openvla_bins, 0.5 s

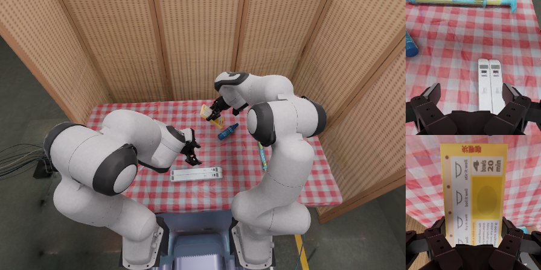R 36 -115 1219, -61 41 67, -18 76 -63, 69. L -17 99 1107, 61 40 68, 8 83 -56, 85. Camera 1116, 0 -55 -84

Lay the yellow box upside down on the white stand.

146 143 88 136 80 146 89 136 108 121 132 168 101 255
